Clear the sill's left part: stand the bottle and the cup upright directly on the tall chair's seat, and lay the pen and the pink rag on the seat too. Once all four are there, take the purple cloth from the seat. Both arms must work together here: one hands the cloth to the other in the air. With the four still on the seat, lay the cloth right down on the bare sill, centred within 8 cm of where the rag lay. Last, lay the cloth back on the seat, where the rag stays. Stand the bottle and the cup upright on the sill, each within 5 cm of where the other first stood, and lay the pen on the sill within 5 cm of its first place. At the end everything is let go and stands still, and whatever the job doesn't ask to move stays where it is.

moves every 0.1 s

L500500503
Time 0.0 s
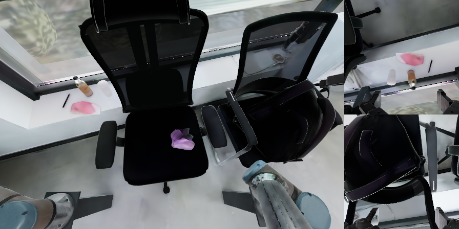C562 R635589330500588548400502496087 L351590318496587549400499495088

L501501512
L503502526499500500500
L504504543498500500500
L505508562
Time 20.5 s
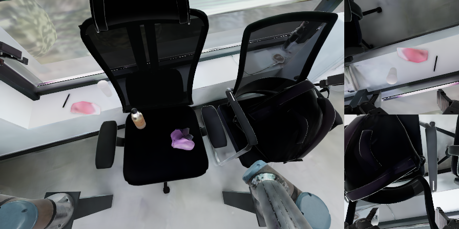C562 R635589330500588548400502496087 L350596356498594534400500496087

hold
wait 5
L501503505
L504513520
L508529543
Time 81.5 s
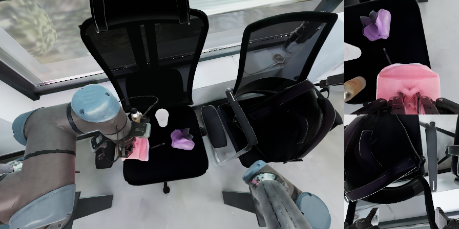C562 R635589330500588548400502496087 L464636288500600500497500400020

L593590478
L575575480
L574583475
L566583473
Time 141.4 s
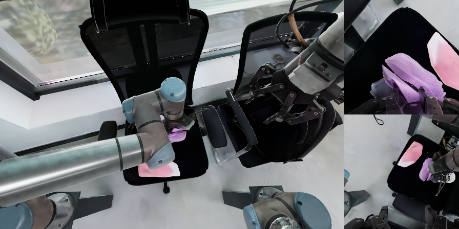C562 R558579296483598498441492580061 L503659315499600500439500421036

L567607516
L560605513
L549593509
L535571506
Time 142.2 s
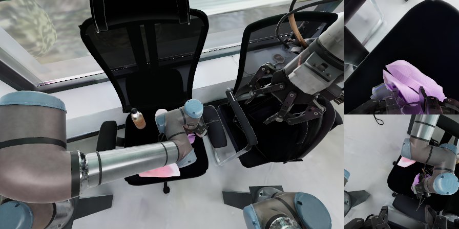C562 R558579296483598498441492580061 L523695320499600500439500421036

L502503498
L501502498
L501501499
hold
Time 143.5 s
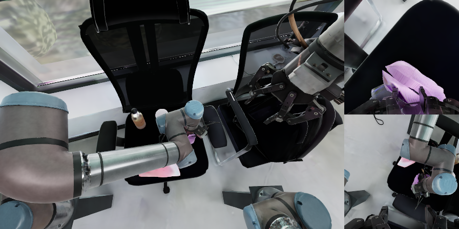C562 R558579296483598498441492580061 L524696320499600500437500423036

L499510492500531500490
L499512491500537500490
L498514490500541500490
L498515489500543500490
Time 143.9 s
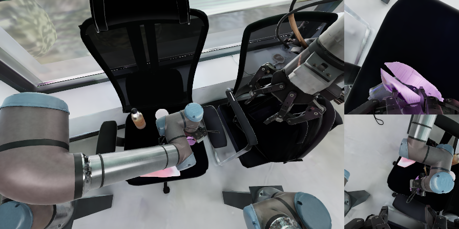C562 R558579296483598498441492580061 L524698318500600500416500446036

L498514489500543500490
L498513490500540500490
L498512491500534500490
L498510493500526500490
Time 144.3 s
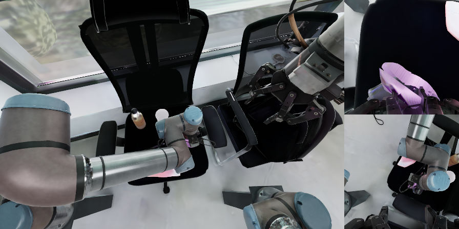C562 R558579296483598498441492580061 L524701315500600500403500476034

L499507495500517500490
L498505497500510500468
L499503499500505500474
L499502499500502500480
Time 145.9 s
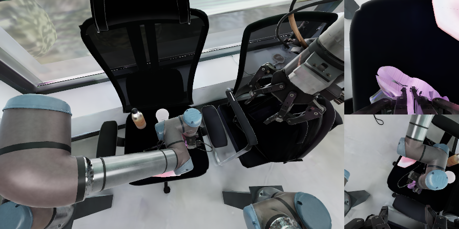C562 R558579296483598498441492580061 L523702314500600500401500487010

L501499500500501500540
L500499500500501500540
L500499500500500500540
L501499500500500500536
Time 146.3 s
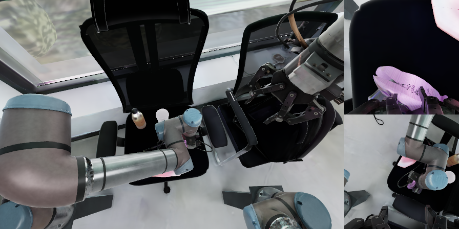C562 R558579296483598498441492580061 L523703314500600500401500488043

L501499500500500500520
L500486500500500500506
L499473500500501500506
L489460498501508500500
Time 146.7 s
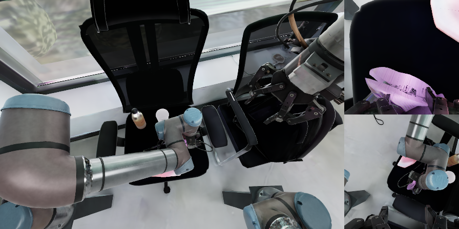C562 R558579296483598498441492580061 L523700314499600500401499488056

L480451497501515499500
L469453495502521499480
L461459494502526498480
L460466494503527498480
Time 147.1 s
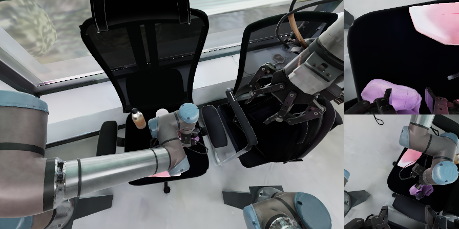C562 R558579296483598498441492580061 L518690313500600501400500501056

L461471494503526498490
L471480496502520499493
L480487497502513499500
L488493498501507500500
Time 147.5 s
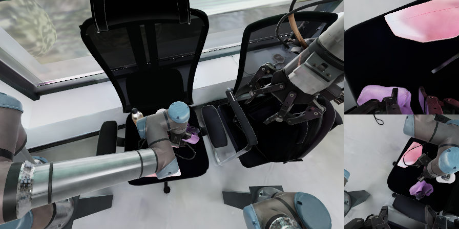C562 R558579296483598498441492580061 L510684312502600503402501521036

L494496499500503500500
L497498500
L498499500
hold
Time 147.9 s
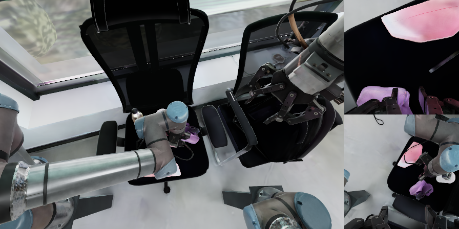C562 R558579296483598498441492580061 L509683312502600503403501523036

hold
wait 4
L499502500501501499500
L496506500501505499500
L490512499501510499500
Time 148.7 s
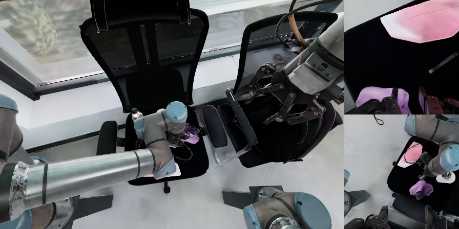C562 R558579296483598498441492580061 L508683312502600503403502523036

L484518499501517498500
L476525499502523498500
L469530498502529498500
L462534496503534497500
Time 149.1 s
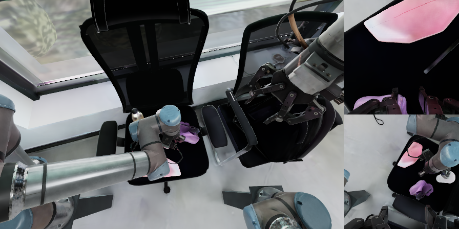C562 R558579296483598498441492580061 L503689311504600503409503541036

L456537494503538497500
L452537493504540497500
L449536491504541497500
L448534490504541497500
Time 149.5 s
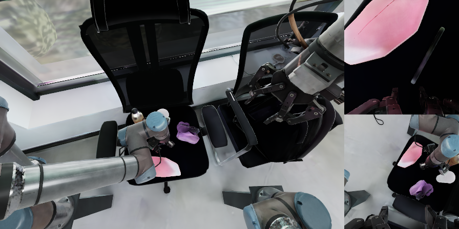C562 R558579296483598498441492580061 L493697310507600504424503565036

L449531490505539497500
L451527490505536498500
L456522490505532498500
L463517491504526499500
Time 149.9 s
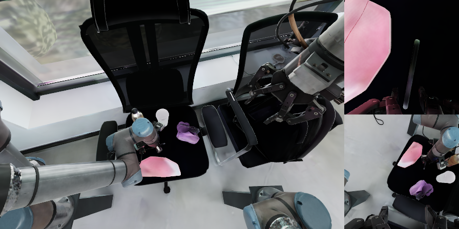C562 R558579296483598498441492580061 L480705307511599505450501587036

L473512493503520499500
L482507496502513499500
L490504498501507499500
L495502499501504499500
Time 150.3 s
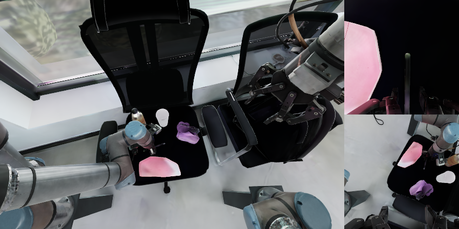C562 R558579296483598498441492580061 L475707306512599505462500592036

L498501500
hold
hold
hold
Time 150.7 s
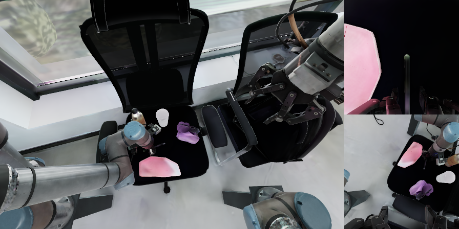C562 R558579296483598498441492580061 L474707306513599505463500593036

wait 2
L500501500
L501502500
L501503500
L501504500499499501500
L501504500
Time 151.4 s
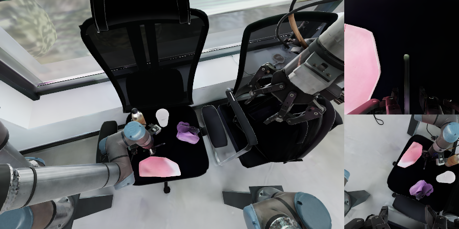C562 R558579296483598498441492580061 L474708306513599506463500593036

L502504500
L502504499
L502504499
L502505499
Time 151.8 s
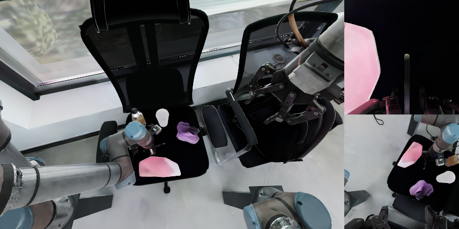C562 R558579296483598498441492580061 L474709306513599505463500593036

L502505499500499500500
L502505500
L503504500
L502504500
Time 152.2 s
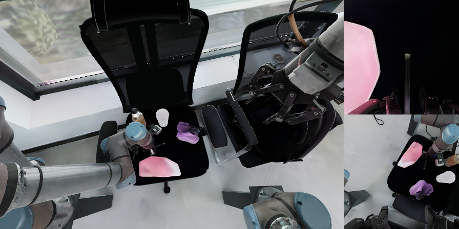C562 R558579296483598498441492580061 L475710306513599505462500593036

L502504499
L502504499
L502504499
L502504499
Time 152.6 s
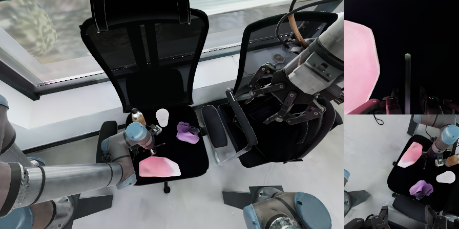C562 R558579296483598498441492580061 L475711306513599505462500592036

L501504499
L501504500
L501504500
L501505500
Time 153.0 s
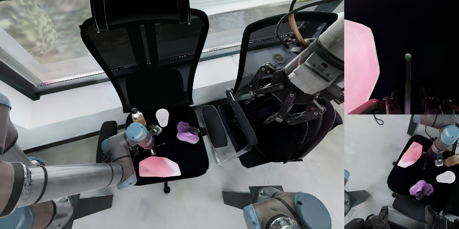C562 R558579296483598498441492580061 L475711306513599505462500592036

L501505500
L501505500
L501505499
L501505499
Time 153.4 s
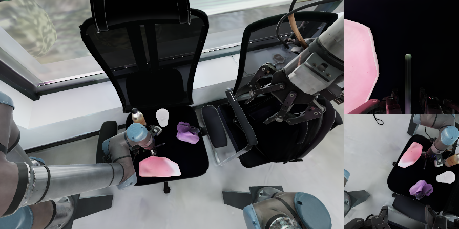C562 R558579296483598498441492580061 L475712306513599505462500592036

L501504499
L501505499
L500505499
L500500500
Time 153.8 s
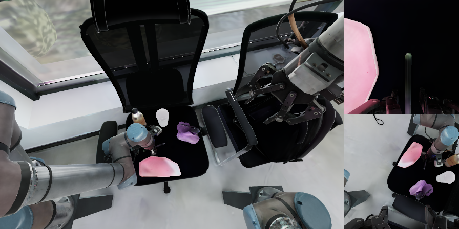C562 R558579296483598498441492580061 L475713306513599506462500592036

hold
L499499500
L499498499
L500497500
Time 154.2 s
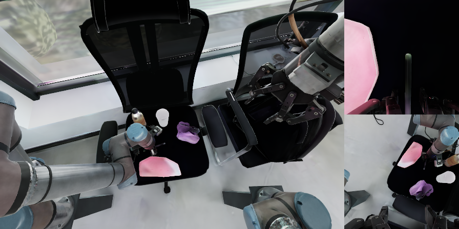C562 R558579296483598498441492580061 L475713306513599506462500592036

L500497500
L501497500500500500464
L501498500500500499464
L501498500500500499464
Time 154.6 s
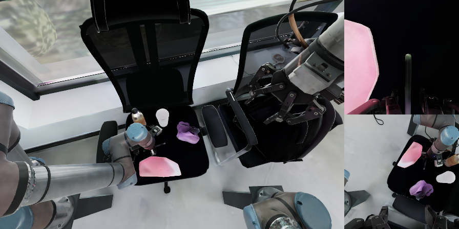C562 R558579296483598498441492580061 L475712306513599505462500592036

L501498500
L501498500500500500477
L500499500500500500492
L500499500500500500492
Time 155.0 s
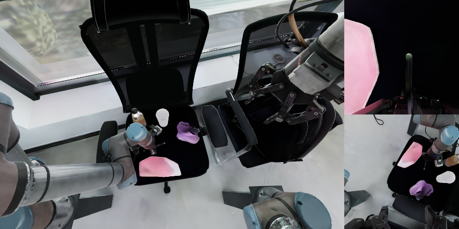C562 R558579296483598498441492580061 L475712306513599506462500592009

L500500500500500500492
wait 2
L500486500
L500473500
L500450500500497500492
L500433500500493500492
L495420502500486500492
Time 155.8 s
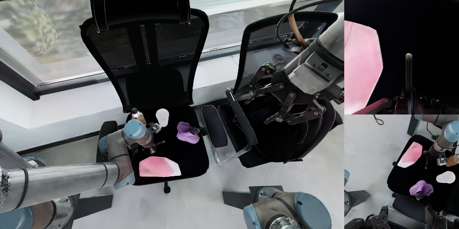C562 R558579296483598498441492580061 L475702306513599506460500592009

L489413504500481500492
L475413509500476500492
L477434508500480500492
L467437512500479500492
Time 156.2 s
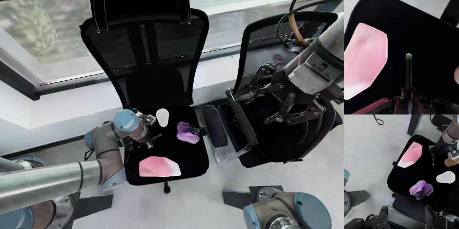C562 R558579296483598498441492580061 L471682308512599508445500584009

L457444517500478500492
L445445521500476500492
L435446525500474500492
L429447527500473500492
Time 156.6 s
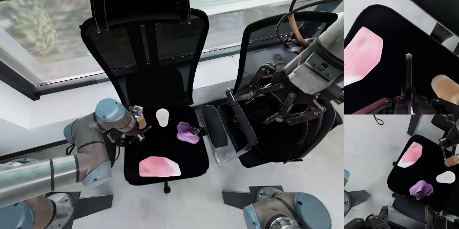C562 R558579296483598498441492580061 L461671312510599510432500574009

L444461521500480500492
L442462521500479500492
L440461522500479500492
L434456525500476500492
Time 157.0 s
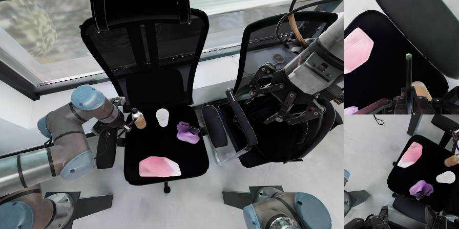C562 R558579296483598498441492580061 L444659318508599511418500558009

L429452527500475500492
L444462521500480500492
L442461521500480500492
L440460522501479500492
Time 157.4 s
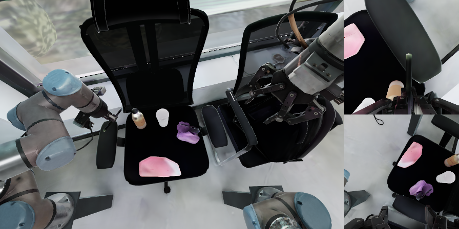C562 R558579296483598498441492580061 L429649324506599513409500542009

L434456525501477500492
L429453527501475500492
L444463521500480500492
L443462521500480500492
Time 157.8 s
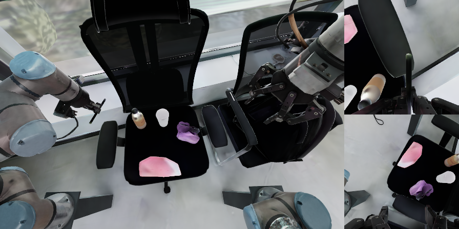C562 R558579296483598498441492580061 L414639329503599514403500524009

L441460522500479500492
L440460522500479500492
L440459522500479500492
L455469517500484500492
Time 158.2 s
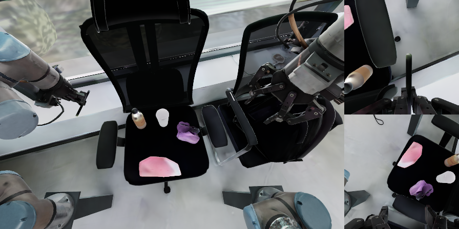C562 R558579296483598498441492580061 L402631334501599514400500509009

L470479511500490500492
L483488507500494500492
L491494504
L496498502
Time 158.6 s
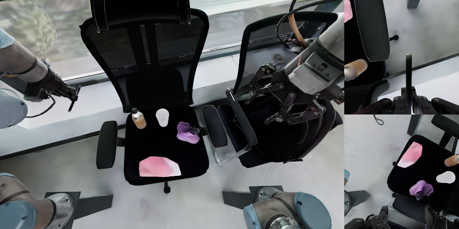C562 R558579296483598498441492580061 L394626336500599514400500501009

L498499501
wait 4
L500502504
L498505515
L493510533
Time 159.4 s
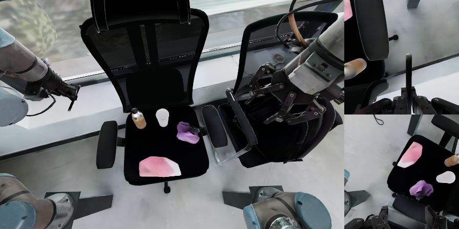C562 R558579296483598498441492580061 L394626337500599514400500500009

L486518555
L475530577
L461543597
L443560613499500500492
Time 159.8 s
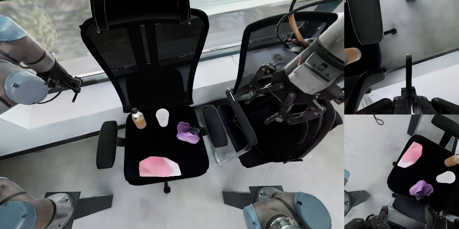C562 R558579296483598498441492580061 L388632355499599514400499500009

L450551591
L433565597
L448550570
L427569580
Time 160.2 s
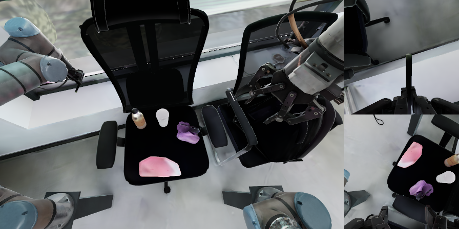C562 R558579296483598498441492580061 L374646377499599513400499499009

L404589586
L418576569
L395597570
L420574549
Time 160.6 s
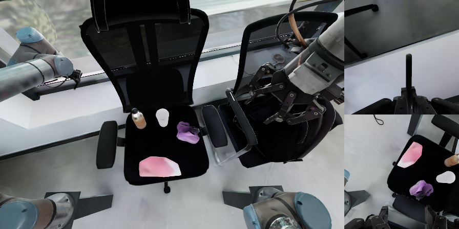C562 R558579296483598498441492580061 L356663393499599513400499499009

L398594548
L421572533
L398594531
L422572521
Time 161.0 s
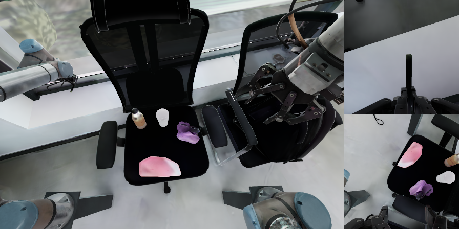C562 R558579296483598498441492580061 L335683404499599513400499499009

L402592517
L425571511
L410587505501501499492
L402596498
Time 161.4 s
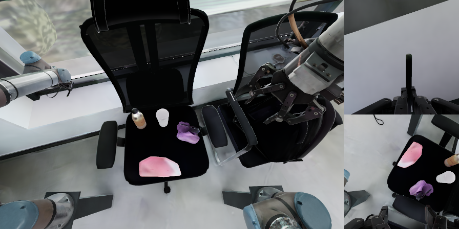C562 R558579296483598498441492580061 L311705408500599513400500500009

L421579496
L421580490
L431571488
L444558488
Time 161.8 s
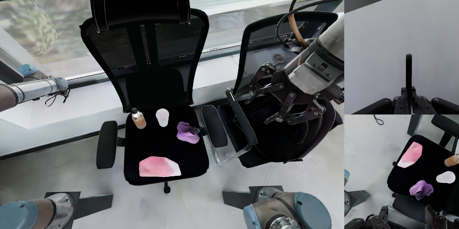C562 R558579296483598498441492580061 L293722407500599514400500500009

L461541491
L477525494
L488514497
L495507498
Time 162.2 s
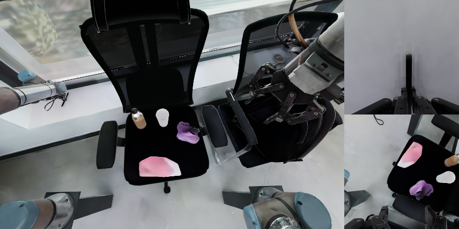C562 R558579296483598498441492580061 L284732404500599514400500500009

L498503499
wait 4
L500501500
L500502500
L500503500
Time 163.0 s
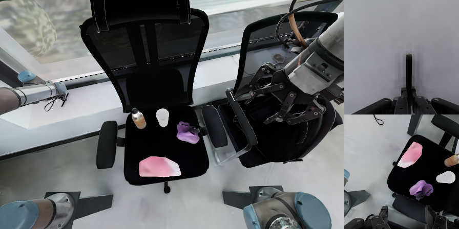C562 R558579296483598498441492580061 L284733404500599514400500500009

L500504500
L500504500
L500504501
L500504501
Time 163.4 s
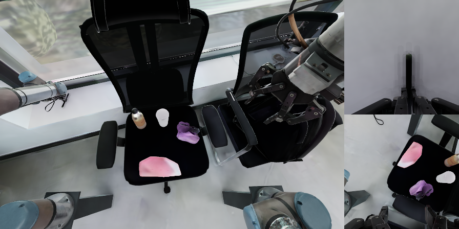C562 R558579296483598498441492580061 L284734404500599514400500500009

L500503501
L500503501
L500503501
L500502501
